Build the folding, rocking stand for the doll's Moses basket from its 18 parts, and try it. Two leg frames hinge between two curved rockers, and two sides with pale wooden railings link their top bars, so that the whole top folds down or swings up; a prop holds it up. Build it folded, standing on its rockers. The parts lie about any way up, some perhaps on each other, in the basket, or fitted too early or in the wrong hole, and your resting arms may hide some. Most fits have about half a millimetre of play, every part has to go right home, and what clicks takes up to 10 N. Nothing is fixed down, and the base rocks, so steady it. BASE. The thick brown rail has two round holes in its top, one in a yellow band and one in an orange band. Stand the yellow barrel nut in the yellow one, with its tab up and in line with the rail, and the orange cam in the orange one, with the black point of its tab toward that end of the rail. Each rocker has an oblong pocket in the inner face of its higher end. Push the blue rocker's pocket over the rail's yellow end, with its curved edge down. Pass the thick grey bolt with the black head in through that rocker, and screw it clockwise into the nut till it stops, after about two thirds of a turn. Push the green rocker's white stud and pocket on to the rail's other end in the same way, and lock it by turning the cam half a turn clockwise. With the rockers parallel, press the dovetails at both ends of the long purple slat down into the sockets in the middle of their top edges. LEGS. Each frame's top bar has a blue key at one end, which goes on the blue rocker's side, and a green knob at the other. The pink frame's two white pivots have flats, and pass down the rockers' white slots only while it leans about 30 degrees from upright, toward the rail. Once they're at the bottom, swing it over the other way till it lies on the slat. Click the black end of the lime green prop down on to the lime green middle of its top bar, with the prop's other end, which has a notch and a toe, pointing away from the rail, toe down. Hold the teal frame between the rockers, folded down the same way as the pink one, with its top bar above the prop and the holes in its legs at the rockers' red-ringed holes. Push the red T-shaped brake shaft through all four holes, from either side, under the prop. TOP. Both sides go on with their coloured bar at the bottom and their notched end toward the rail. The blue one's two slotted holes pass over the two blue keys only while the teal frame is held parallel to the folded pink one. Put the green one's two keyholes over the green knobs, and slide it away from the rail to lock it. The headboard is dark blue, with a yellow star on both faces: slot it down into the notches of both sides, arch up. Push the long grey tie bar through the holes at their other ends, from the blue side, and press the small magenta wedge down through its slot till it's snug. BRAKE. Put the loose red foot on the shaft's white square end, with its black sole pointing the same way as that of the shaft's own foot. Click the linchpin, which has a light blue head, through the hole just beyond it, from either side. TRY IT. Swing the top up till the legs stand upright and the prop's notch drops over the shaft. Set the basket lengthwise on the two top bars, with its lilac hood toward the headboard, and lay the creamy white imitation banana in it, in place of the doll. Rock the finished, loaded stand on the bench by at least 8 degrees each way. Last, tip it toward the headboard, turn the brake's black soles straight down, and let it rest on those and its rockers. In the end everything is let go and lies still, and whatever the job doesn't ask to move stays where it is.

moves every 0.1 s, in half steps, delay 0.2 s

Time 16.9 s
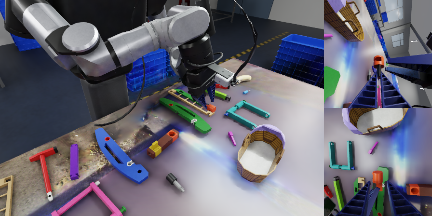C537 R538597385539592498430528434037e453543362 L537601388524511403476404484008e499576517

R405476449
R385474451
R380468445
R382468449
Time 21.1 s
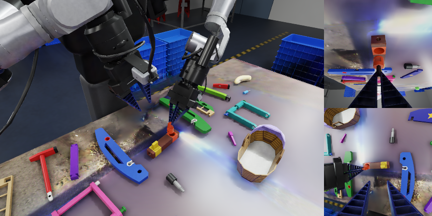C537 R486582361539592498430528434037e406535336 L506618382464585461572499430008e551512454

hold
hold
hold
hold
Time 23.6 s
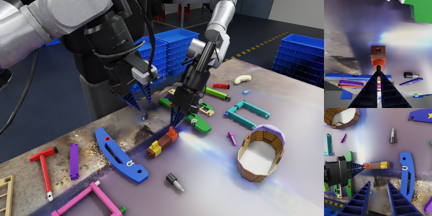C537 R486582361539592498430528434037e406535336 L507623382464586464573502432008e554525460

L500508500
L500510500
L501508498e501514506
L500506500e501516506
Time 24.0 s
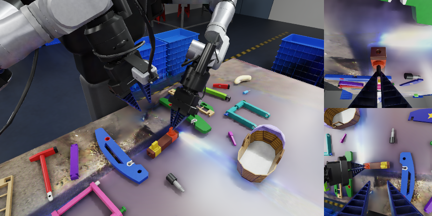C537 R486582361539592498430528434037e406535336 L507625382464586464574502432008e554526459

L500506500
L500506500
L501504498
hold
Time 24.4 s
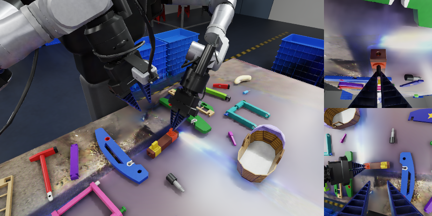C537 R486582361539592498430528434037e406535336 L507626382464586464573502432008e554528460

hold
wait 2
L500500500500500500516
L500500500500500500516
L500500500500500500513
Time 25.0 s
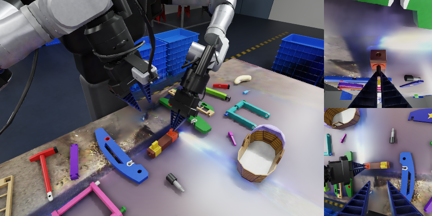C537 R486582361539592498430528434037e406535336 L507626382465586464573502432010e554528460

hold
hold
hold
hold
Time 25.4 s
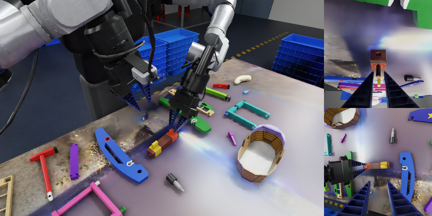C537 R486582361539592498430528434037e406536336 L507626382465586464573502432023e554528460

R480534497501500508540 L507484508
R458566492502500520540 L514466514
R436602487502500530532 L517460517
R427618482501500534513 L513462513
R420628485503500538500e489526507 L507478508
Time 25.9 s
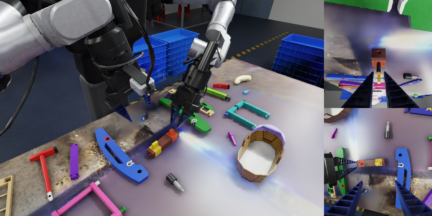C537 R481591360531595499428523434073e404538336 L509622384464586464574502432023e554526463

R422626486503500538500e498526509 L502490501
R439602487502500530500
R452576492502500522500
R478538495501502511500
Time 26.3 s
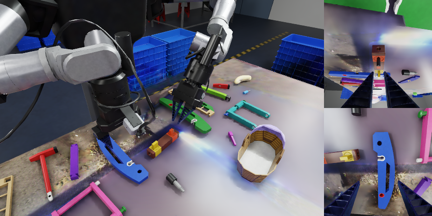C537 R464617356505600500425503434081e402544338 L510619385464586464573502432023e555523465

R493514499
hold
hold
hold
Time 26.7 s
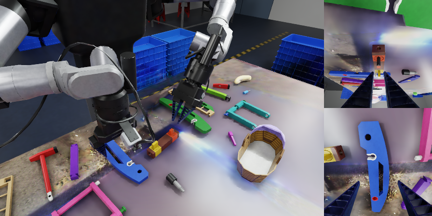C537 R462622355500600501425500434081e403547339 L510619385464586464573502432023e555523465

R500536500
R498570499497500500500
R492570504
R495550503
R500528500
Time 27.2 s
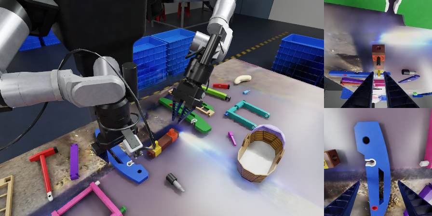C537 R462630355500600499425500434081e403550340 L510618385464586464573502432023e555523465

R497516503
R499508502500500500460
R499504502500500500460
R500502500500500500460
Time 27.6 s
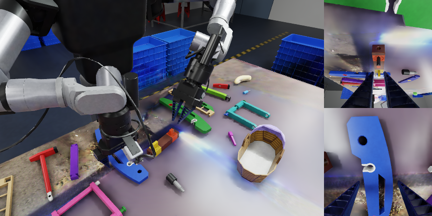C537 R462635355500600499425499434075e403552341 L510618385464586464573502432023e555523465

R500502500500498500460
R500502500500498500460
R499502502500500500460
hold
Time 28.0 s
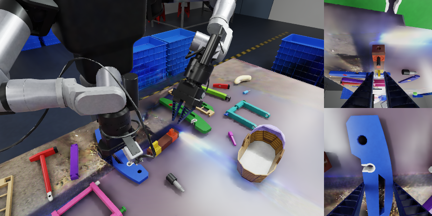C537 R462635355500600499425499434057e403552341 L510618385464586464573502432023e555523467

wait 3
R500478500 L522490523
R500456500 L543478545
R514452508508502483490 L567466564
R523464519517504470490 L574458574
R526464531525506459490 L584458580
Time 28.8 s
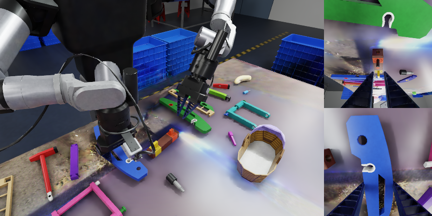C537 R463629356504600501424504435057e399550341 L518614393464586464573502432023e555519476

R534458538532508451490 L581460581
R534454538533510449490 L568468562
R532456536533510449490 L551476546
R534456538533510447490e417518543 L517492517495516496532
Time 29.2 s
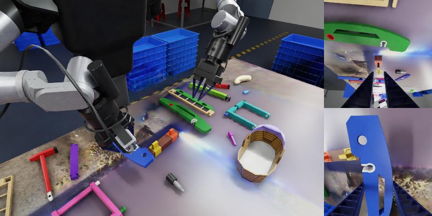C537 R469623362532593519428537442057e385549342 L532607408464586464573502432023e553514490

R532456536533512449490e427530552 L498504493490530490532
R531456535533512452490 L479510478486546486520e510532478
R532458531532510451490 L478512477483556483500e511538473
R529462528532512454490 L476512473481558485500
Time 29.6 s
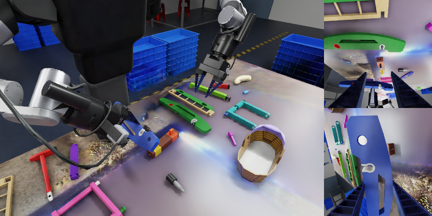C537 R477612372568563537449577462057e369554352 L534605410463587467557493418055e553514491

R529460528532512454490 L477512474483558483500
R532458531533512452490 L477512474483558483500
R531458532534512451490 L477510471483558483500
R524466524528510461490 L477510471483558483500
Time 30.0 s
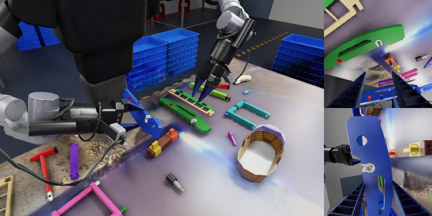C537 R484603379587526542479596484057e365567367 L529608405460587472515476404055e554520484

R519476515521508471490 L475510470481558482500
R492478478510504485490e512520527 L477510471481558482500
R466484447 L476510473483560483500e500532459
R448478412 L477510471483560483500e497532459
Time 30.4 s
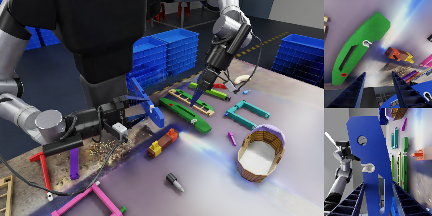C537 R487598383591502541499600499057e368577379 L525611401461589477476466409055e555524477

R438476402 L473510473483558483500
R434474393 L474512474483558483500
R433476395 L473510473483558483500
R448480415e505486471 L474512474483558483500
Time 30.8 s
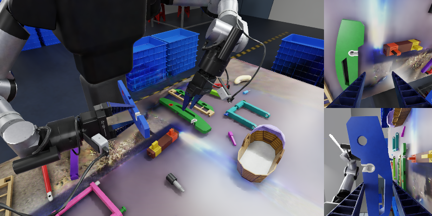C537 R474593364592500540499600500057e366573374 L520613395465592483431462439055e555529467

R463484434e510492478 L474510474481560482500
R482488468 L472512475483560483500e489524463
R494494488 L472512475484560482500e488526464
R498494499 L470512473483558483500
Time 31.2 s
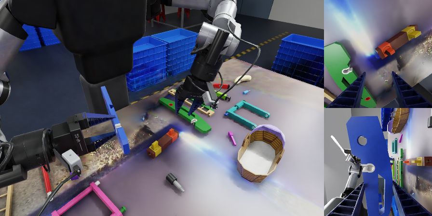C537 R466591352592501540499600500057e366571369 L516615391470594485410467473055e553531460

R500494500 L470512476483558483500
R501496498 L470510476483560483500
L472510475483560483500
L472512475483560483500
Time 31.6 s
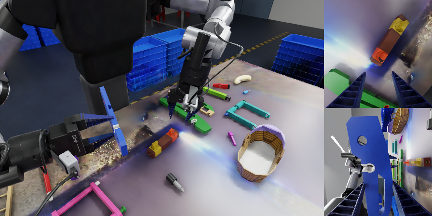C537 R466590351592501540499600500057e366570369 L511618385477596485405481524055e551535452

L472512475483560483500e486520473
L475510480487546487500e488520480
L479508488491532492500
L488504496495518496500
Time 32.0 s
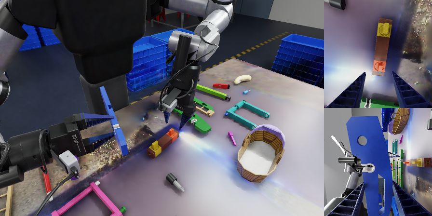C537 R466590351592501540500600500057e366570369 L506620380482597481421497561055e548537447

L491502498500506500500
L496500499
hold
hold
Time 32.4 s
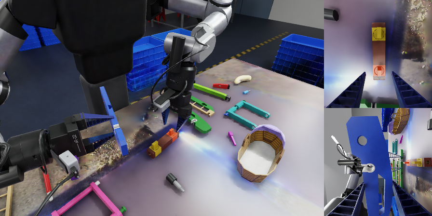C537 R466590351592501540500600500057e366570369 L505621379482597481426499567055e547538446

hold
L494520495
L491538492
L488548493
L491548492
L491544492
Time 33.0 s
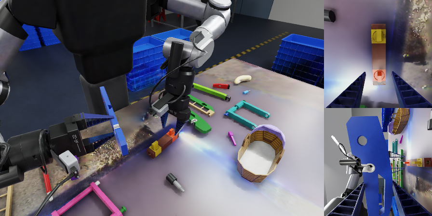C537 R466590351592501540500600500057e366570369 L504626378482597481426499567055e546541444

L491542495
L493530497
L496518499
L498508499500500500460
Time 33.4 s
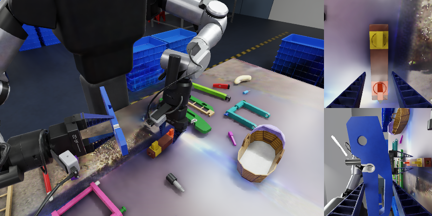C537 R466590351592501540500600500057e366570369 L502633377482597481426499567055e544545442

L499504502500502500460
L499502502500502500460
L499502502500500500469e499510504
L499502502500500500469e499510504
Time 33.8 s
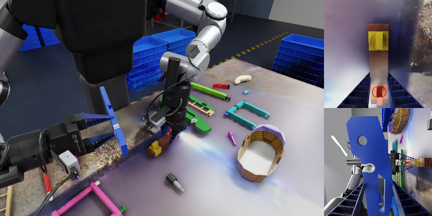C537 R466590351592501540500600500057e366570369 L502634376482597481426499567032e543546442

L499502502500500500469
hold
hold
hold
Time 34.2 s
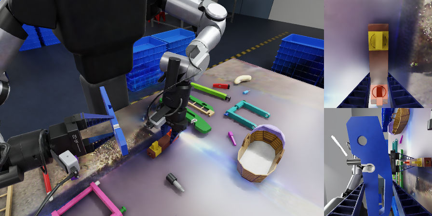C537 R466590351592501540500600500057e366570369 L502634376482597481426499567032e543546442

hold
L499480502
L500458500
L524436502498510499490
L547428505497520500490
L574414513498528499490
L584400516497532497490
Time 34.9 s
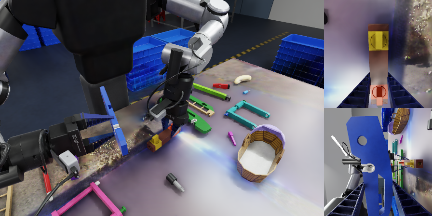C537 R466590351592501540500600500057e366570369 L506625379480597484432498573032e546540445

L590394516496532499490e526454544
L589396517497534500490e518462538
L571418514497526500490
L555436508497516497490
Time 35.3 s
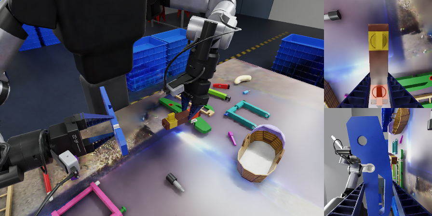C537 R466590351592501540500600500057e366570369 L523605384476596489454499589032e551531452

L527466504498508499490
L512484497
L501496498
L501496498
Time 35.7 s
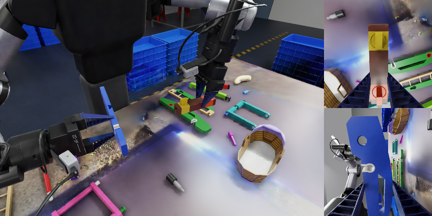C537 R466590351592501540500600500057e366570369 L529597385476597490460500592032e553527455

L501496498
L501496498
hold
hold
hold
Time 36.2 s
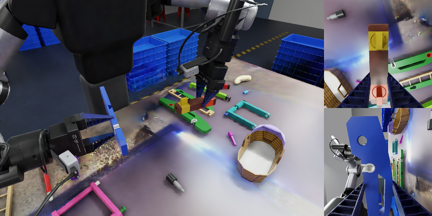C537 R466590351592501540500600500057e366570369 L530597385476597490460500592032e553527455

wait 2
R519506528
R539512554
R558520590
R569522602
R573522610
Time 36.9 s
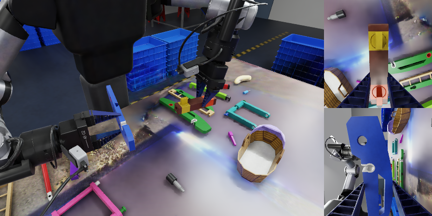C537 R472592357592501539499600499057e366573372 L530597385476597489460500592032e553527455

R574520609e529542554
R573520610e536542557
R573516607
R556514586
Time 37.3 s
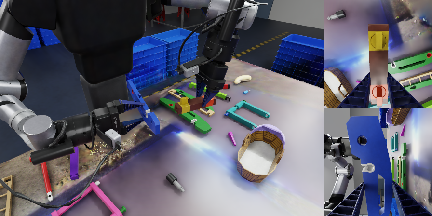C537 R489598381592501539499600499057e371580382 L530597385476597489460500592032e553527455

R543510568
R522506533
R507500516
hold
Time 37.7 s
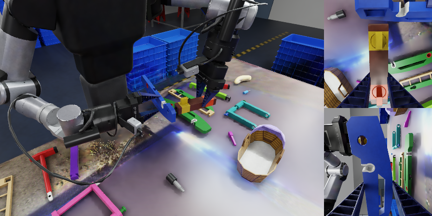C537 R497600394592501540500600499057e376584388 L530597385476597489460500592032e553527455

hold
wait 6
R504500501
R509500502
R512500502
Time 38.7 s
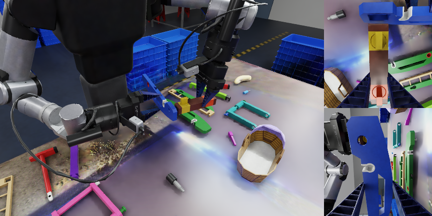C537 R498600394592501540500600499057e376585389 L530597385476597489460500592032e553527455

R512502502
R509502502
R507502503
R507502503
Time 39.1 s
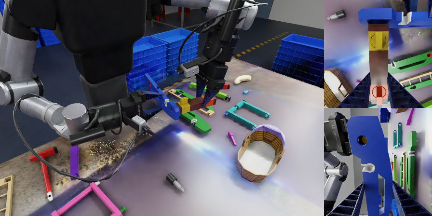C537 R500600395592500540500600499057e378585389 L530597385476597489460500592032e553527455

R509502502
R506502502
R506500502
R507498503
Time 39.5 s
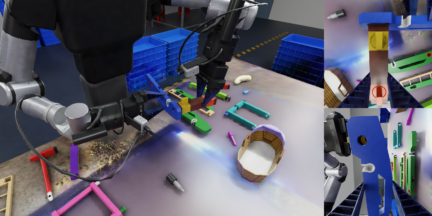C537 R501601395592501540499600499057e379586389 L530597385477597490460500592032e553527455

R507498503
R506500502
R506500502
R503500503
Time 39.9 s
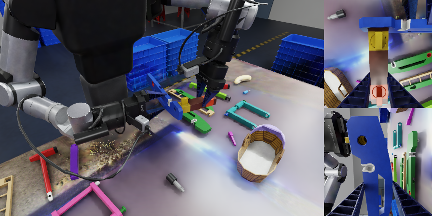C537 R502601396592501540499600499057e379586388 L530597385476597489460500592032e553527455

hold
hold
hold
R500500500500500500516
R500500500500500500516
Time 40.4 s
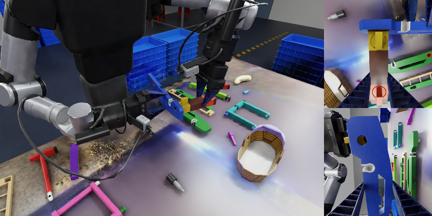C537 R503601396592501540500600499057e380586389 L530597385476597489460500592032e553527455

R500500500500500500514
hold
hold
hold
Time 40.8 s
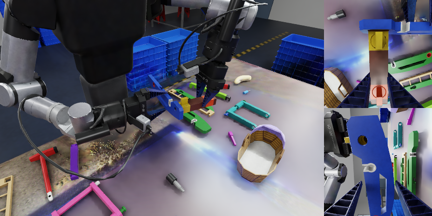C537 R503601396592501540500600499071e380586389 L530597385476597489460500592032e553527455

hold
R483500492
R464500484
R458502479
R461502482
R481510469487502513477
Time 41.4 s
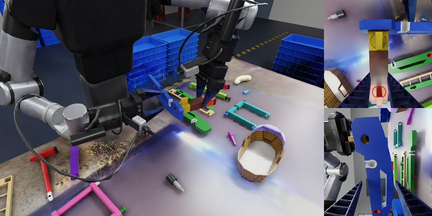C537 R498600394592500540500600500071e376584387 L530597385476597489460500592032e553527455

R498522455474506526477
R510518446463506530487
R510520446461504533500
R509516448462504531500e507464424
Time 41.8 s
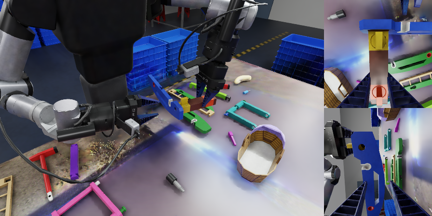C537 R496604387592517536486598489050e372580382 L530597385476597489460500592032e553527455

R508516452465502528500e518474443
R509518448464504532500
R510522439460506537500
R513522433456504539500
